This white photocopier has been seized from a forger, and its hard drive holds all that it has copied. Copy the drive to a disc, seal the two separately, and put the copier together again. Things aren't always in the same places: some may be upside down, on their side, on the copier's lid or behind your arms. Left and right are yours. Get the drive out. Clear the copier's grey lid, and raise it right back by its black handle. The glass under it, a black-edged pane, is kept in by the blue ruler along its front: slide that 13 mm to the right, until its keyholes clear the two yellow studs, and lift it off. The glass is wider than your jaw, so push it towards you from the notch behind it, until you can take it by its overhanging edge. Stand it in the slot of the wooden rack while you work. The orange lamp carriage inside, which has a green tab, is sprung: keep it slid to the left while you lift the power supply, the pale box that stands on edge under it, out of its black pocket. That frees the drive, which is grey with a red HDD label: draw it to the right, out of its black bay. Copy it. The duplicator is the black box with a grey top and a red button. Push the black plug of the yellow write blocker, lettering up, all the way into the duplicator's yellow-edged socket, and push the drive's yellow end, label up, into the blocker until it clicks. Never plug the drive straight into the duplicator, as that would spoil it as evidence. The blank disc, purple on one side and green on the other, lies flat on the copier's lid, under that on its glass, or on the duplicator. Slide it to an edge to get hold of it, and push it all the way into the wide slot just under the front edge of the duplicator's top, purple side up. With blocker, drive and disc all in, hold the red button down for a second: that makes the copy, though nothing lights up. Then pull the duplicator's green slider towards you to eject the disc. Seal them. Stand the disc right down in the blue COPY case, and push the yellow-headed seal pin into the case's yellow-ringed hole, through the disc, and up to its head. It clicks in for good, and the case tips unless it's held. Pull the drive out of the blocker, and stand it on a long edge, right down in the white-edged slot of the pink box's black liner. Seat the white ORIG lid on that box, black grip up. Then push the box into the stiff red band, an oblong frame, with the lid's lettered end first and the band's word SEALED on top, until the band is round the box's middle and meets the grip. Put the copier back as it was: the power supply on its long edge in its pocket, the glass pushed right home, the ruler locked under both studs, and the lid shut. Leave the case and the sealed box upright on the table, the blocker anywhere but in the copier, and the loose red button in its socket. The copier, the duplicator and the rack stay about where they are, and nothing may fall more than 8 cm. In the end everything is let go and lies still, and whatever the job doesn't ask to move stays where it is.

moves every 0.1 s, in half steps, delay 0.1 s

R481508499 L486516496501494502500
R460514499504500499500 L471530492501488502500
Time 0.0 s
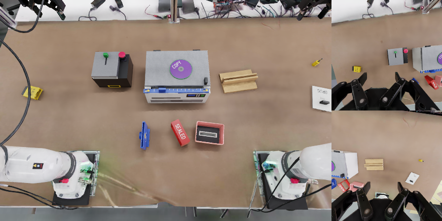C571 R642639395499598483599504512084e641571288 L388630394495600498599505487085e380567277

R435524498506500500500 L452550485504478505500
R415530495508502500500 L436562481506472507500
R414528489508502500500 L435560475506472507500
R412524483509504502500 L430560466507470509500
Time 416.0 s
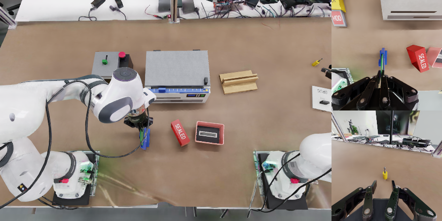C571 R734725396468555577592500538049e680601313 L468698297498597475600501497004e387565260

L499538496
L497536497
L498538499
L498538499
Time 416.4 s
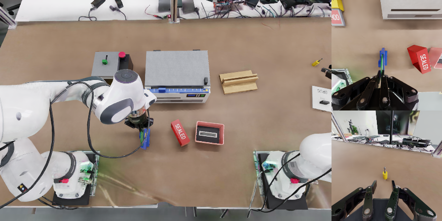C571 R734725396468555577592500538049e680601313 L468701297498597475600501497004e388565261

L498536499
L499536496
L499536496
L499532496
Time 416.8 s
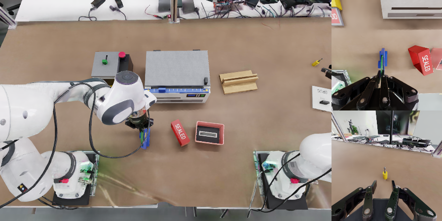C571 R734725396468555577592500538049e680601313 L468704298498597475600501497004e390566262

L497534497
L496536495
L496532495
L496534495
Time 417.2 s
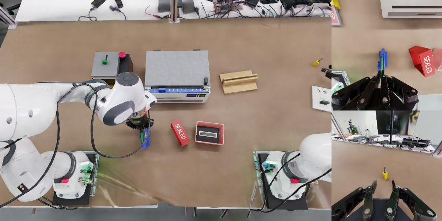C571 R734725396468555577592500538049e680601313 L468706298498597475600501497004e391566264

L498534494
L498534494
L498536494
L496536495
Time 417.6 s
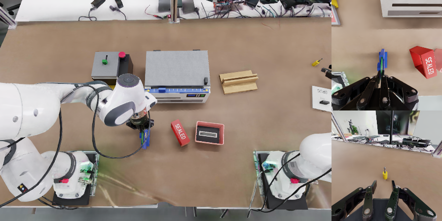C571 R734725396468555577592500538049e680601313 L468708298498597475600501497004e393566265

L496536495
L496530495
L496526495
L498520494
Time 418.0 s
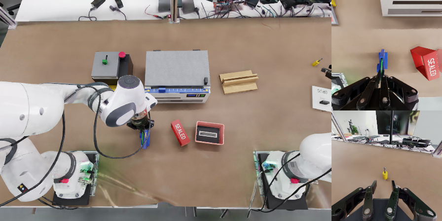C571 R734725396468555577592500538049e680601313 L468710298498597475600501497004e394567266

L498518494
L498518494
L498518494
L496518495
L496518495
L500500500
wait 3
R499504502516500504500
R497508505530502510500
R499510502526502511500
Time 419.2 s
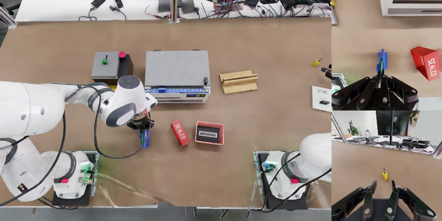C571 R734724396468552579593499538049e681602313 L468711298498597475600501497004e394567266

R503514497517500508500
R504508501507500504500
R503498510
R501492516
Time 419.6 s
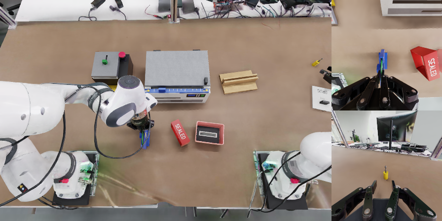C571 R734727394467543584593500537049e685605312 L468711298498597475600501497004e394567266

R500494515
R501496510
hold
hold
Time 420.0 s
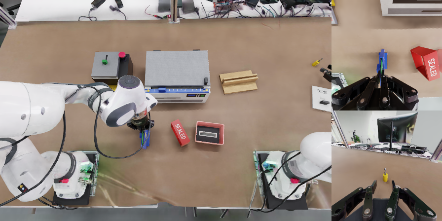C571 R733726397466542584593499538049e685605312 L468711298498597475600501497004e394567267

R501504498
R501504498
R501504498
R501504498
R501504498
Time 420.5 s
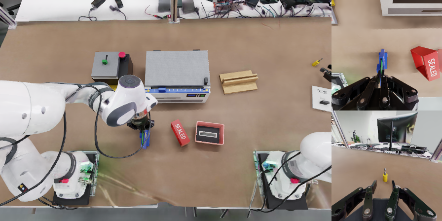C571 R733726397466542584593499538049e685605312 L468711298498597474600502497004e395567267

R501502498
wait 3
R497506511
R492512523
R486520537
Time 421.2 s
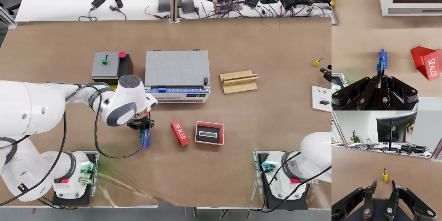C571 R734726397466542584593500537049e685605313 L468711298498597474600502497004e395567267

R482524545
R484522540
R486520537
R490516532
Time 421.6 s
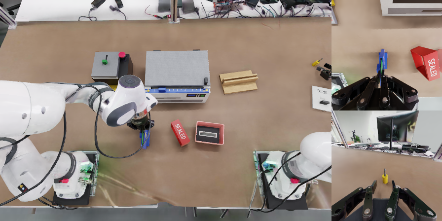C571 R731729401466542584593500538049e685608314 L468711298498597474600502497004e395567267

R492514529
R493512525
R493510525
R491510526
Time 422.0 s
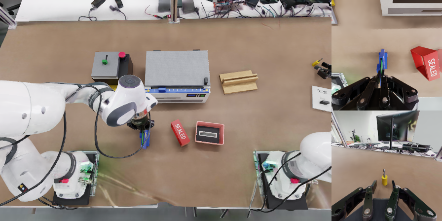C571 R731730404466542584592500538049e685610316 L468711298498597474600502497004e395567267

R491510526
R491508521
R494506516
R495504512
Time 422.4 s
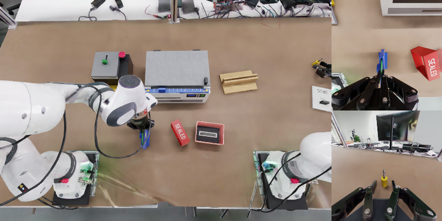C571 R730731406465542584592500538049e685611316 L468711298498597474600502497004e395567267

R496504509
R496502509
R496502509
R496502507
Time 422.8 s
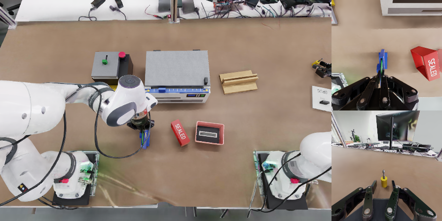C571 R730732407466542584593500538049e684611317 L468711298498597474600502497004e395567267

R497502505
hold
hold
hold
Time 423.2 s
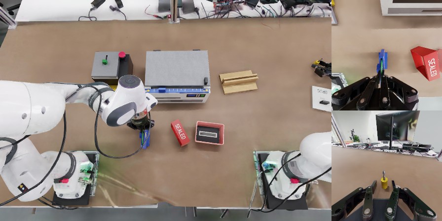C571 R729732408466542584593500537049e684611317 L468711298498597474600502497004e395567267

hold
hold
hold
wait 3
R498500501500498500460
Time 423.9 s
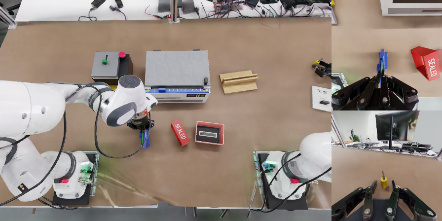C571 R729732408467543584593500537049e684611317 L468711298498597474600502497004e395567267

R498500501500498500460
R498500501500498500460
R498500499500498500468
R498500499500500500480
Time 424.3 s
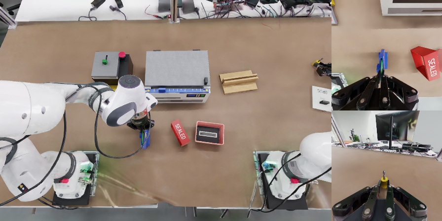C571 R730732408467543584593500537019e684611317 L468711298498597474600502497004e395567267

R498500499500500500480
R498500499500500500480
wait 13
R497480497498500499490
R497458497
R492452494480498495490
R487446489466498491490
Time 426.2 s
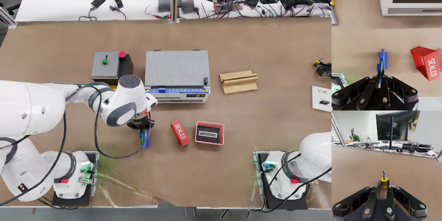C571 R730731408466543584593499538019e683610318 L468711298498597474600502497004e395567267

R475448484452496486490
R462450482448494484490
R450456477445494482490
R446464472445492480490
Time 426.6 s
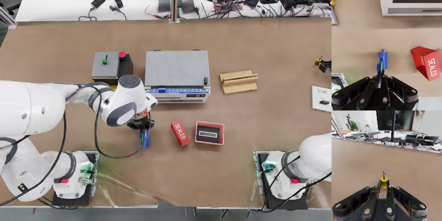C571 R727727407468562571592502540019e674603318 L468711298498597474600502497004e395567267

R443472468446492480490
R445476466448492477490
R445478466449492475490
R445478468451490474490
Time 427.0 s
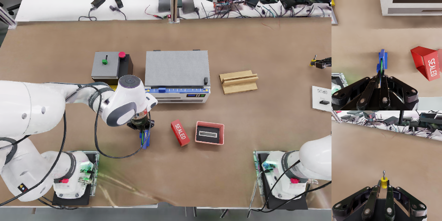C571 R718726404472582549590504544019e662596318 L468711298498597474600502497004e395567267

R446478472454490471490
R449478475454490471490
R454480478456490469490
R457482481458490468490
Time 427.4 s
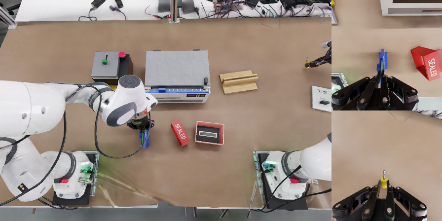C571 R708726400481595524587505549019e650594319 L468711298498597474600502497004e395567267

R464484483459490466490
R468490484457490465490
R478498488457492465490
R485504492454492463490
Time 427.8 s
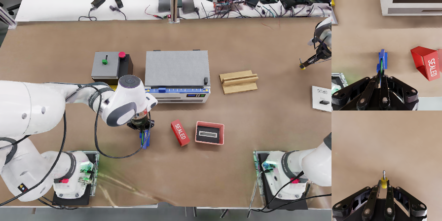C571 R700724397494600502585504553019e639594320 L468711298498597474600502497004e395567267

R498508501456492461490
R509510508454492457490
R516516514457492458490
R521522517459492460490
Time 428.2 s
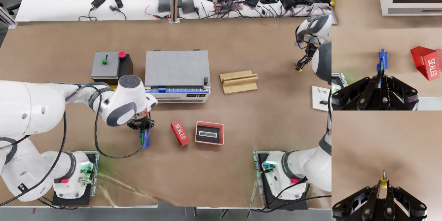C571 R694725394509597479583504555019e629599323 L468711298498597474600502497004e395567267

R528528517470494469490
R532528518483496478490e500560535
R533524515491498484490e509540524
R529514513495500489490
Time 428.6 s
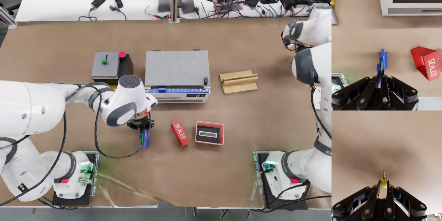C571 R694731394521592466582502557019e624609328 L468711298498597474600502497004e395567267

R523510516498500492490
R518508518
R516510518
R515514516
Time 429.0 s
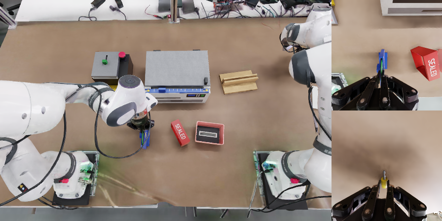C571 R695733394522591465582502557019e624612330 L468711298498597474600502497004e395567267

R515514516
R516510518
R516510518
R516510518
R516510518
R516510518
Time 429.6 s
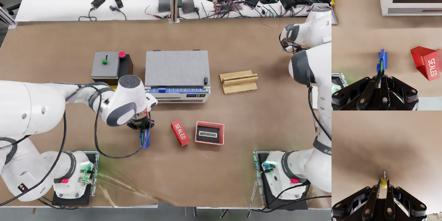C571 R695733394522591465582502557019e624612330 L468711298498597474600502497004e395567267

R515510516
R512510511
R509510508
R506510507
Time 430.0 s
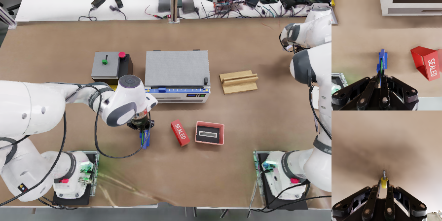C571 R696733395523591465582501557019e625612330 L468711298498597474600502497004e395567267

R505510505
R502504501
R499498498500500500490
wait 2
R499498498500500500526
R499498498500500500526
R499498498500500500526
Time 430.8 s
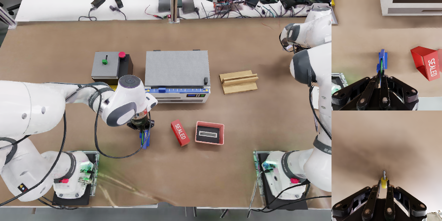C571 R696733395523591465582501557023e625613331 L468711298498597474600502497004e395567267

R500498500500500500518
R502496499500500500505
R501494502
R501494502
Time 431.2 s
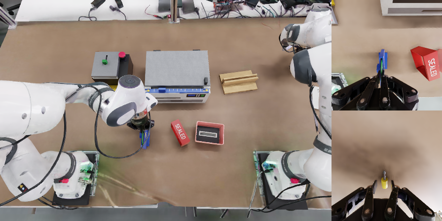C571 R697734395523590464582501557045e626613331 L468711298498597474600502497004e395567267

R499494502
R499494502
R499496502
R498496501
R498496501
R498496499
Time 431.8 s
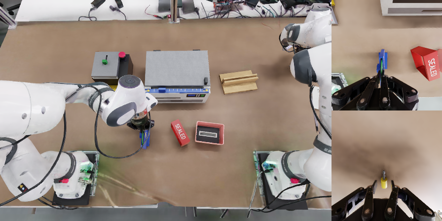C571 R697734395524591465582501557045e626613331 L468711298498597474600502497004e395567267

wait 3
R499500496
R499502496
R499502496
R497502497
R497502497
R497502497
hold
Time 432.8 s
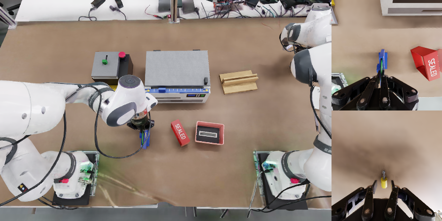C571 R697733396523591465582501557045e626612330 L468711298498597474600502497004e395567267

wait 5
R500486500504500501500
R500472500507500504500
R500474500520500513500
R501478502533498520500
R498486501541498528500
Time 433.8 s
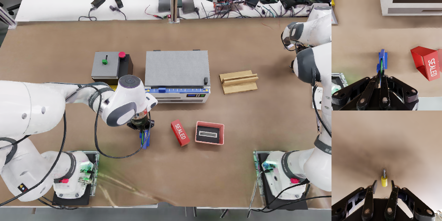C571 R697731396522592468583500556045e627609329 L468711298498597474600502497004e395567267

R491494496545498535500
R489498497548498536500
R489496499548498536500
R490496501549498534500
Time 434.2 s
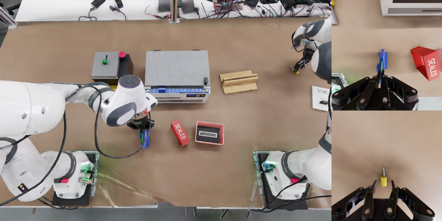C571 R697731396509599488582500557045e633599324 L468711298498597474600502497004e395567267

R492494502549500534500
R497492503549500532500
R501492502548500530500
R505492503548500530500
